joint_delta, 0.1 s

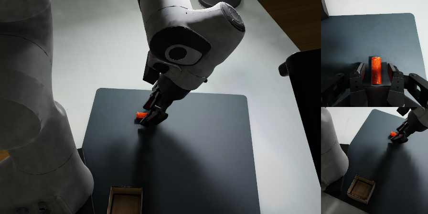R joints -8 11 27 -160 25 144 153, 229 142 27, -46 19 -87, 38 93 0, 44. Camera 91 -432 700, 19 64 -74, 96 -28 0

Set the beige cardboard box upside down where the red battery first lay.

R500500500500500500500503
